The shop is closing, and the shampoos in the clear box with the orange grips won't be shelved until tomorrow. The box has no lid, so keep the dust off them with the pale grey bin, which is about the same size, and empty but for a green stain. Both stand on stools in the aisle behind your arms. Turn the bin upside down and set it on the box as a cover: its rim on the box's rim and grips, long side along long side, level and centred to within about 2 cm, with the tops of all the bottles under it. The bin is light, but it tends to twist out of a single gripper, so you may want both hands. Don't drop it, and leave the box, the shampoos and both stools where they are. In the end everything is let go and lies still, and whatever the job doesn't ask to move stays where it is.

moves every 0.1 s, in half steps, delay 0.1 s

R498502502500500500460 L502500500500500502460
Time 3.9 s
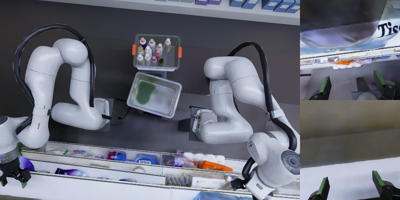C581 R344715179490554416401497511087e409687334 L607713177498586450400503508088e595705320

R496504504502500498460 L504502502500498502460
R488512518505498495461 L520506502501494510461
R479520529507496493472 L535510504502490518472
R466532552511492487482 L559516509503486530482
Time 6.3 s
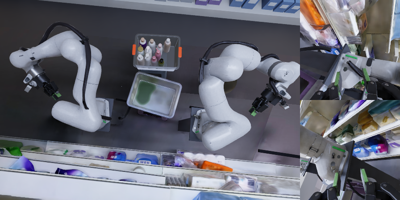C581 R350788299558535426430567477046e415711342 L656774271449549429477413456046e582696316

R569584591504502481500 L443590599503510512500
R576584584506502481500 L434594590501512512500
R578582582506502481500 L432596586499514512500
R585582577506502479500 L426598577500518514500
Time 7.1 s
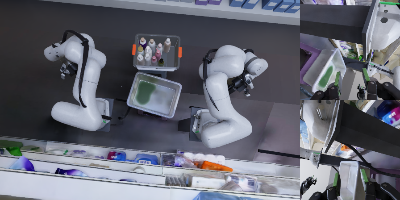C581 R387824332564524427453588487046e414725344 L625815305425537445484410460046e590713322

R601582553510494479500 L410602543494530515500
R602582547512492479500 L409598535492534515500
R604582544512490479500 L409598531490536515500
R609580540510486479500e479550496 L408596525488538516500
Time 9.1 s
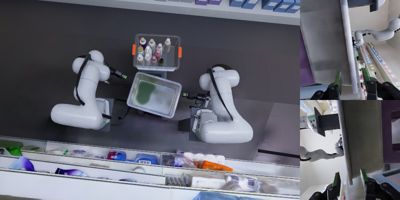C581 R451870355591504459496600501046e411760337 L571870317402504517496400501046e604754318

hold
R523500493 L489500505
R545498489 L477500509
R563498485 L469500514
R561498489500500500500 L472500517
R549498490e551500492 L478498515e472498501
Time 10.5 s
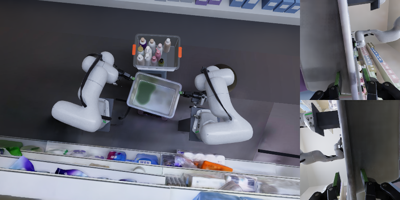C581 R469869351591504459496600501046e425758336 L562870322402504517496400501046e596754319

hold
hold
hold
hold
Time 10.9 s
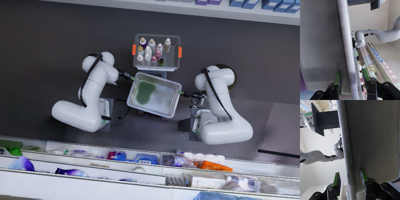C581 R469869351591504459496600501046e425758336 L562870322402504517496400501046e597754319

R502500498500500500460 L500500498500500502460
R500500500500500500460 L502498498500500502460
R500500500500500500460 L502498500500500502460
R500498500500500500468 L502500500500500500466
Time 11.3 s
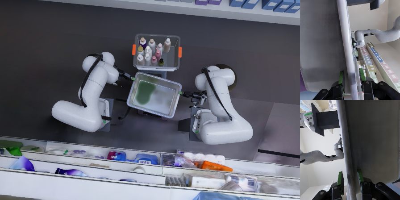C581 R469869351591504459496600501027e425758336 L562869322402503517497400501029e597754319

R500498500500500500477e513506494 L500500500500500500476e479508496
R500498500500500500486e515506494 L500498500500500500486e475508497
R502486500500500500486 L500486498500500500486
R500474500500500498486 L500474498500500502486
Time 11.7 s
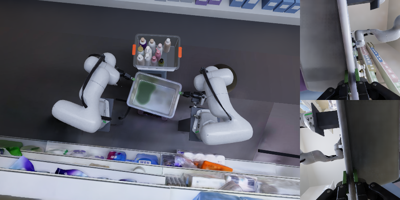C581 R469869351591504459497600501014e428758335 L562869322402503518497400501014e595753319

R500434502 L500436502
R500404500498500496490 L500404502500500504490
R500388498 L500390500
R500394496498500498490 L500394498500500504490e459424509
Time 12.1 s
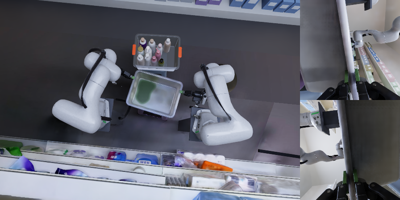C581 R469855351591501459499600501014e431748337 L562855322402502518498400501014e592744321

R499430494 L500430496e462458502
R499458494e524474495 L500460496
R500488498e515500494 L500488498
R502494500 L502494500
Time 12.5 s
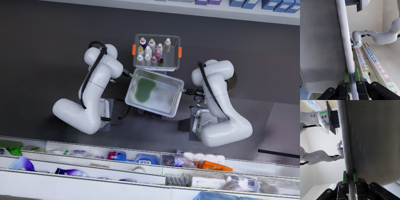C581 R469842351591501459499600500014e436736338 L562842322402500518500400500014e587734322

hold
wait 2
R500494500 L500496502
R500492500 L500492502
R500474502506500497490 L500476502506500499490
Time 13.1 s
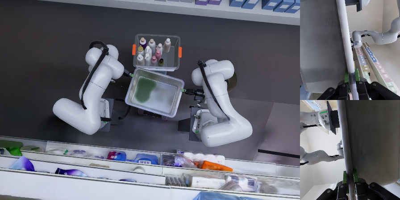C581 R469842351591501459499600500014e438736337 L562842322402500518500400500014e586733322

R500460502509500495490 L500460504512498497490e470474497
R498436502519500494490 L501436506521498493490e455452493
R498424500529500493490e537434486 L498422504529498491490
R498408498541500489490e542418479 L498410502539500487490
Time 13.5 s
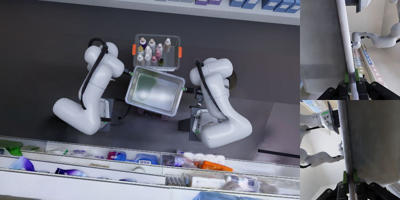C581 R469832352591501459504599512014e439728337 L562832323401501517497401488014e582726322

R502406498549498486490 L502406504549500484490
R502406498553498486490 L505404505552500482490
R498406498557498485490 L501406506554500482490
R498406500557500485490 L500406502554500482490
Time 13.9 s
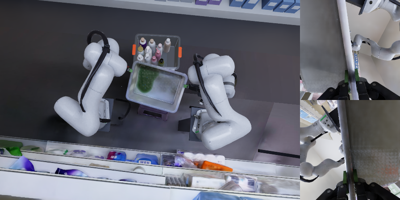C581 R469812353592505462515587548014e445710332 L563812325402505518487413452013e575707317

R500408500557500485490 L502408502556500481490
R500410500557500485490 L502408504556500481490
R498412498557498485490 L501410506556500481490
R498426498557498485490e483418460 L501424506556500481490
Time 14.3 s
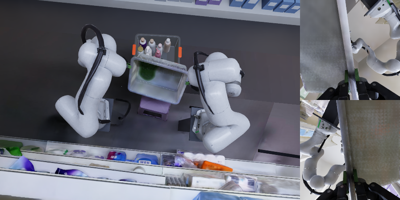C581 R469792354593510465524556579014e446692324 L563793327403509521477444420013e570687307

R498440500557498485490e480432464 L503438506556500481490
R498464504557498485490 L503462510556500483490
R499480506557498485490 L503478512556500483490
R500496514559498485490 L505492524556498483490
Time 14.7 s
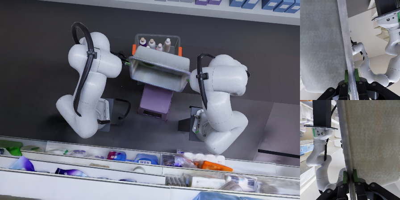C581 R469781355595512471527514595014e443679318 L563781329404512525473486405014e569674297

R499500522559496485490 L504496534556498483490
R496500537557494485490 L504498554558496483490
R495500543557492485490 L504500566559496485490
R496504555559492485490 L503504582559494487490
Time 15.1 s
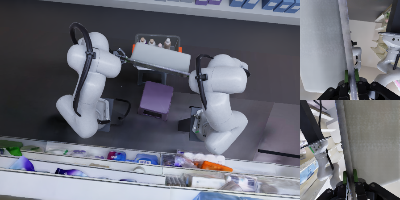C581 R468780361597512479524468592014e442679318 L563780337405512528477532408014e568674296

R499508561559492485490 L506508588559494487490
R499522564557492487490 L507520594559492489490
R497534563557492487490 L505532596559492489490
R497556563559492487490 L505556596559492491490
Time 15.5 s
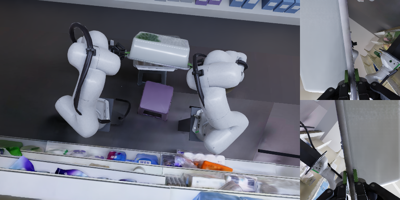C581 R467783374599510490514430570014e441684323 L563783355404510527487570430014e567683303

R497572565559492487490 L505570596560492493490
R499586564557492489490 L505586596558492493490
R499590564557492491490 L505590596558492495490
R499594561549494492490e473596543 L504592590552492496490
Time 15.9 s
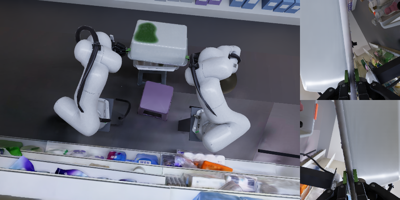C581 R467800387600505499505406533013e439701332 L564799375403505524497594467014e570704315

R499596557543494493490e470600538 L504594584544492499490
R497594547534496494490 L502592570534492500490
R500592538524496497490 L503592558524494501490
R503584526512498499490 L505582540514496500490e559580507
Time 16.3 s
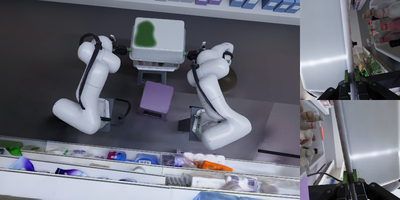C581 R466820398600501505501400504013e434721339 L564820390402502520501600495014e579728321

R500576518506498499490 L503574528506498501490e559566503
R499554510 L502552518
R501540506 L501538510
R500520502 L500518504
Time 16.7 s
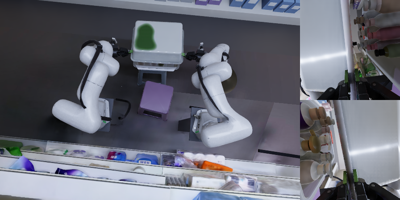C581 R466835401600501506501400501013e430735340 L564835394402501518501600499014e588741322

R500508502 L500504504
L500496504e516496502
L502496502e516496502
L502496502
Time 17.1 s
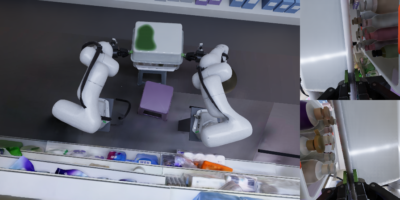C581 R466837401600501506501400501013e430737340 L564837395402501518501600499014e589743321

L500496502
hold
hold
hold
hold
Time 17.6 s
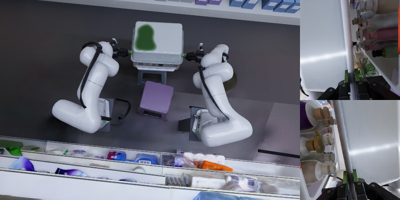C581 R466837401600500506500400500013e429737340 L564837395402501518501600499014e590743321

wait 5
R500510500 L500510500
R500522498 L500520498
R498544498 L500544498
R498558500500500504490 L498558500500500496490
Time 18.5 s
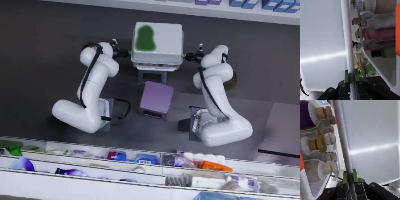C581 R466840400600500506500400500013e429740340 L564840394402500518500600500014e591746321

R498566502 L500566502
R500562504500500504490 L500564504499500494490e533546486
R501550506 L500552504e533540486
R501540506500498502490 L500542504
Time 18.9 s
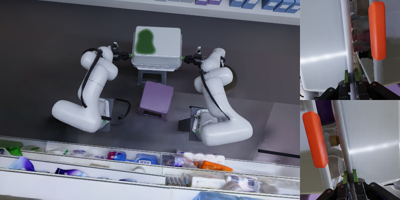C581 R466853400600502505502400500013e426750338 L564852394402502519502600499014e596755318

R501526506 L500528502
R500520504 L500522500
R501510506 L502514502
R501508506500500502490 L500510500
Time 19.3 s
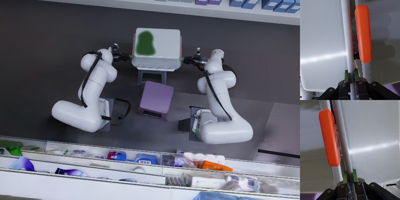C581 R466858400600503506503400500013e424755337 L564857394402503519502600499013e602760316

R498502504 L498506500e494498503
R498502502 L498504498e488496503
L498504498e486496504
Le486496504
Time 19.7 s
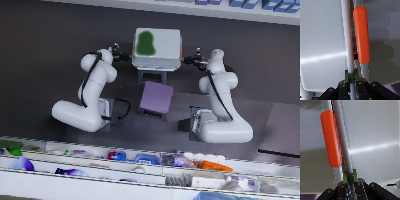C581 R466858400600503506503400500013e423756337 L564858395402502519502600499013e604760316

Le486496504
Le486496504
Le486496504
R500500502501500506514 L498502498499500492514
R500500502501500512507 L498502498498500486507
R502498502501498524507 L496500498497500474507
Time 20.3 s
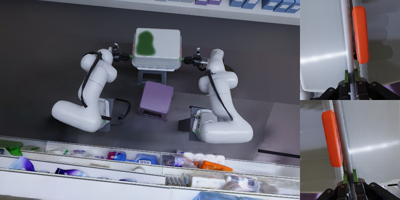C581 R466858401600505506505400499017e425754337 L564858395402505519505600499014e603758317

R504504498500498534500 L496500498498498466506
R503500494502500536500 L500500496498500464500e415426518
R499500494502502534500 L501500494498500466500e416438508
R487504495501500524500 L511508493499500474500
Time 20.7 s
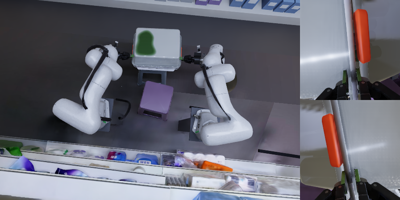C581 R465859401596528506528404498020e435742338 L565858395406528518528596498020e593744321

R476504499500500516500e506472501 L524506495498500484500
R462502498499500506500e481488510 L544500499
R452498504 L554500496
R472498501 L530502497
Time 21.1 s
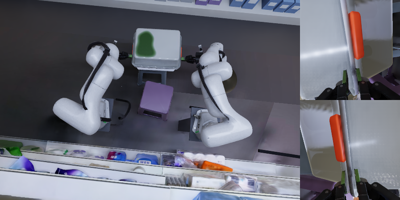C581 R460859401592538506538407498020e437737337 L570858394409537518537593497020e587739322

R496504498 L506508499
R508506499 L494508499
R502506500 L500508500
R496502502 L506506499
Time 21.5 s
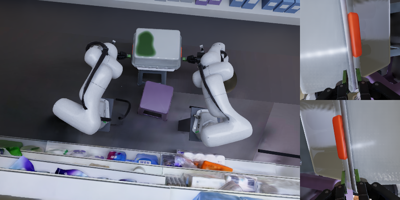C581 R458859401593538506538407498020e436737338 L572858394408536517536593498020e589740322

L504506500
L502504500
L502504500
L502504500
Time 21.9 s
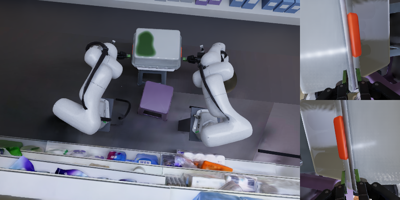C581 R458859401592538506538407498020e436737338 L572858394409537518537593497020e589740322

L502504500
L502504500
L502504500
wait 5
R494492499500500500540 L508494501500500500540
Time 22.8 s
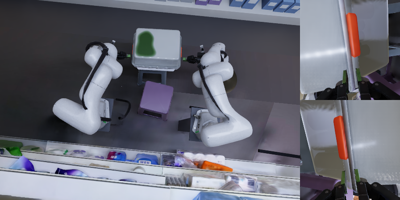C581 R458859401593537506538407498020e435737338 L572859394409537518537593497020e589740322

R486486500500500500540 L514488500500500500540
R462464500500500500540 L536466498500500500540
R446448502500500500540 L554446494500500500540
R438438501500500500540 L564434493500500500540
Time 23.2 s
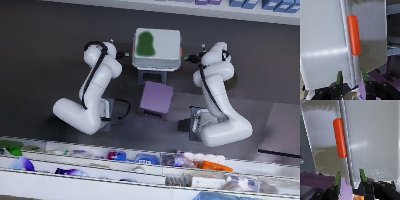C581 R452855402592537506538407498046e434735339 L578855394409538518538592497046e590738322

R441442499500500500536e471450511 L560440493500500502537
R463462496500500500527e479464508 L535464492500500502528
R480476498500500500517 L519480494500500500519
R498494496500500500508 L505492495500498500509
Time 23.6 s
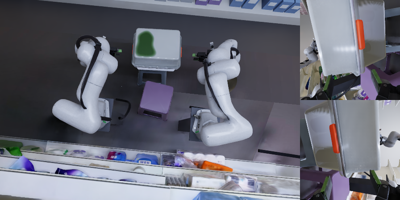C581 R441844403593537507537407498084e430728341 L588844393409537518538593497083e593731323

R504500496 L500496498e508490501
hold
hold
hold
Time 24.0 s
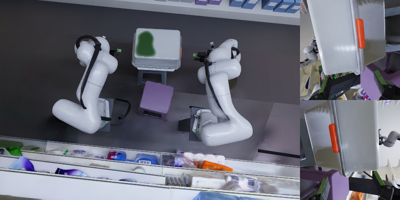C581 R441844402593537506537407498087e430727341 L589844393409538518538593497088e594730323

hold
hold
hold
hold
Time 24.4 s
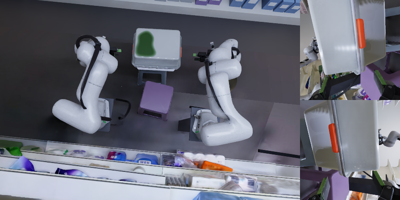C581 R441844402593537507537407498087e430727341 L589844393409537518538593497088e594730323

hold
hold
hold
hold
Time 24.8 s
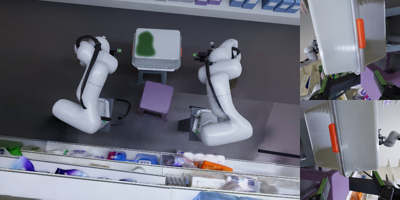C581 R441844402593537507538407498087e430727341 L589844393409537518537593497088e595730323

hold
hold
hold
hold
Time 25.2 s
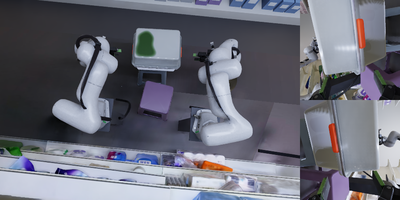C581 R441844402593537507538407498087e430727341 L589844393409537518537593497088e595730323

hold
hold
hold
hold
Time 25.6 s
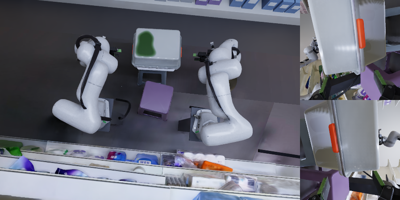C581 R441844402593537507538407498087e430727341 L589844393409537518537593497088e595730323

done
